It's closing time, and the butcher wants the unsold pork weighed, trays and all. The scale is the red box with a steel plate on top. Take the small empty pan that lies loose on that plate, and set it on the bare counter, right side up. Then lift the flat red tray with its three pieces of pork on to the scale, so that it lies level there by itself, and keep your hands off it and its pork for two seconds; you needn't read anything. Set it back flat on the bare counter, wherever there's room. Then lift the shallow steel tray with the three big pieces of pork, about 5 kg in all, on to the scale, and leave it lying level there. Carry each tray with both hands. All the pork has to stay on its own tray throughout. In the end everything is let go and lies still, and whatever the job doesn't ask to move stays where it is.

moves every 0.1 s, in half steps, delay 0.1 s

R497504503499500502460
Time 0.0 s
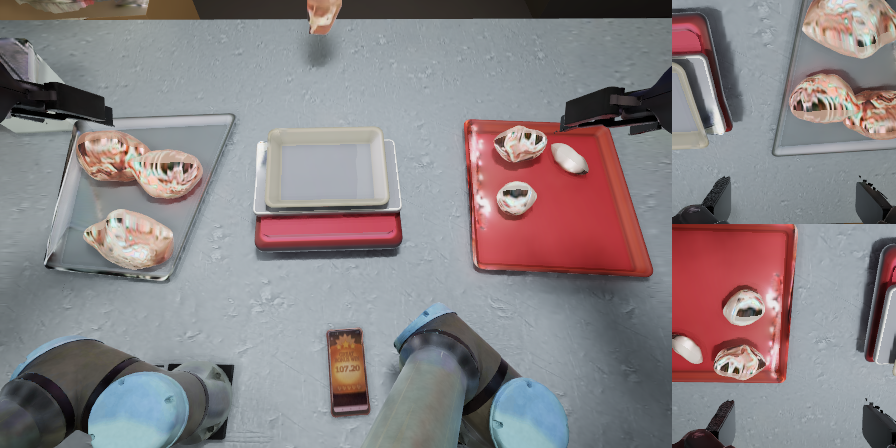C567 R588588322502589546400500505088 L415586326501587549400499505087

R492508503499500504460
R470530516496498511460
R451550526493496517460
R423578542491494527475
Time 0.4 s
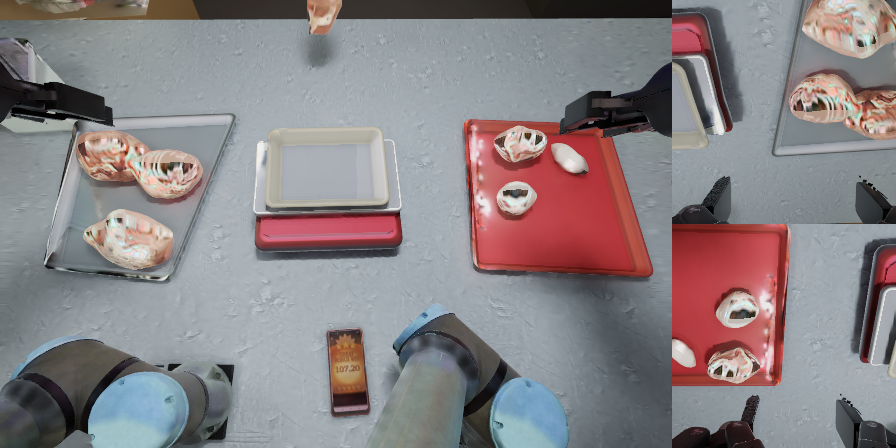C567 R585591323498589545400496504051 L415586326501587549400499505087

R407592549489492532484
R393604556487492538494
R391606557485490537500
R391608557486492540500
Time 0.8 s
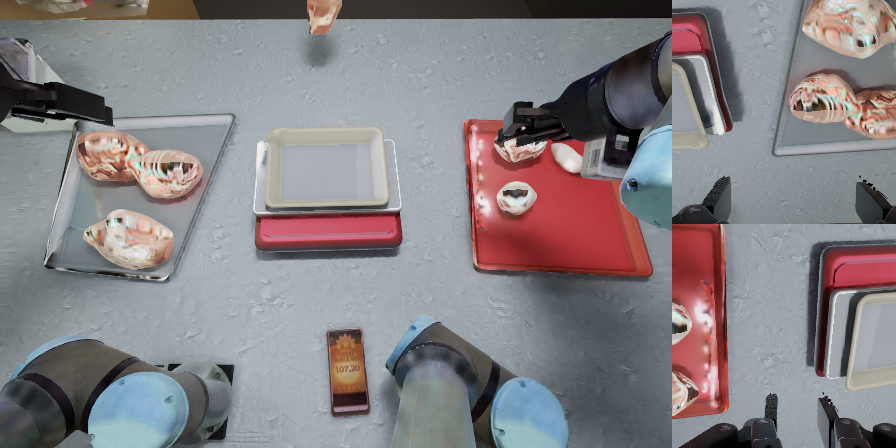C567 R568607332478590538403476500031 L415586326501587549400499505087

R391608557486490540500
R397610553487492538500
R399610552487492533500
R422602540490494526500
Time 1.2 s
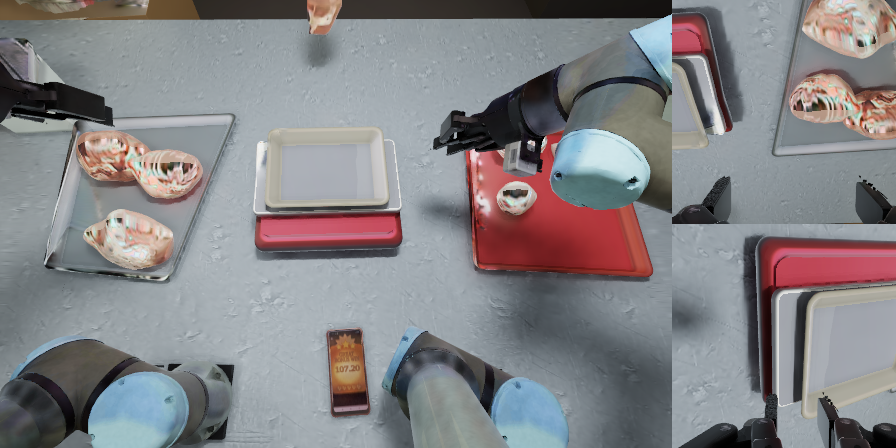C567 R549627342455584529412453498031 L415586326501587549400499505087

R441594530492496520500
R471558514496498511500
R484528507498500506500
R497502503
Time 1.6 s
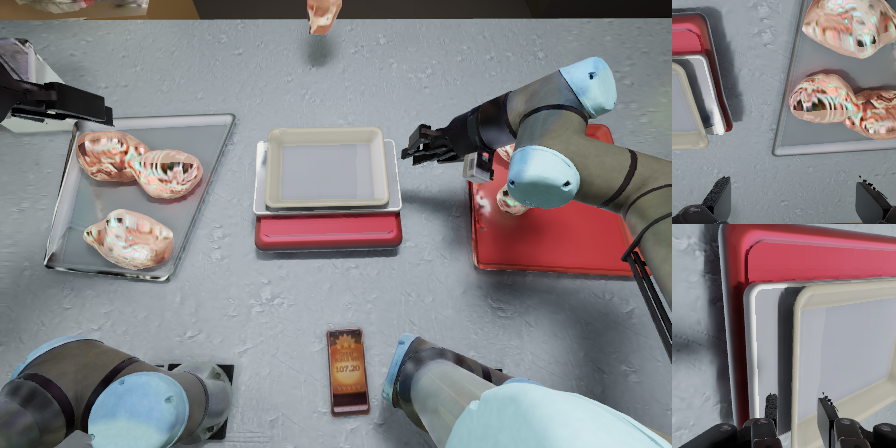C567 R539642347445580524418443499031 L415586326501587549400499505087

hold
hold
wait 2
R497504503
R491510505
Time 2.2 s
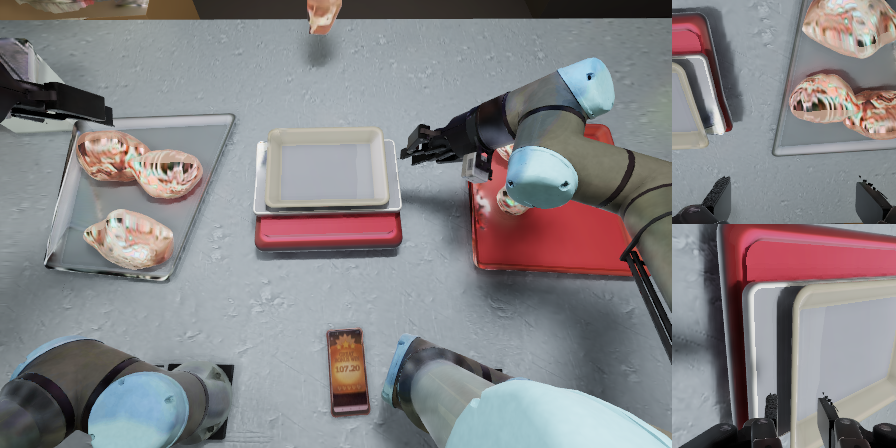C567 R539642347444580524418443499031 L415586326501587549400499505087

R478528513
R465542516500498500500
R458556520
R457560517
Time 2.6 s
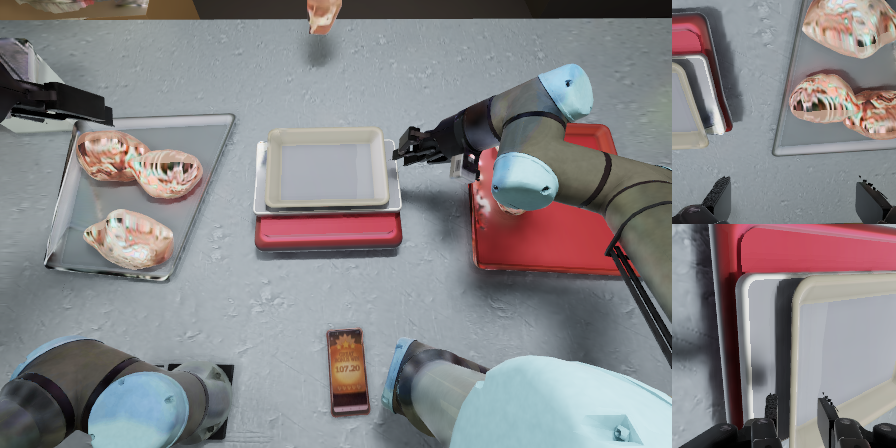C567 R534647350444580524418443498031 L415586326501587549400499505087

R462556513
R470546510
R483528506499500502490
R490516503499500502490
